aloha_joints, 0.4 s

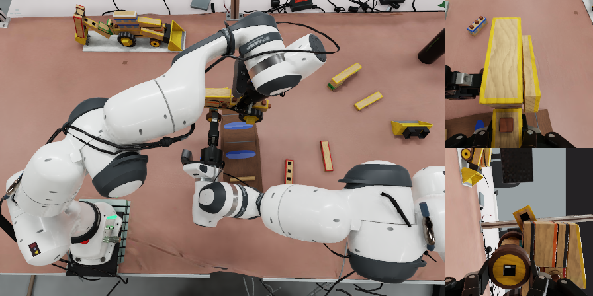R joints 99 43 -17 -101 -84 97 56, 333 75 225, 100 -7 4, -4 -9 100, 51. L joints -62 43 0 -59 17 76 -148, 369 7 259, 6 52 -85, 100 -8 2, 32. Camera -49 27 1057, 31 3 -95, 0 -100 -3
[-1.073, 0.748, -0.004, -1.026, 0.299, 1.320, -2.579, 0.36, 1.728, 0.748, -0.303, -1.762, -1.458, 1.695, 0.983, 0.58]

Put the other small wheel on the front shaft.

[-1.075, 0.749, -0.001, -1.025, 0.298, 1.321, -2.579, 0.00, 1.723, 0.749, -0.303, -1.761, -1.461, 1.698, 0.987, 0.12]
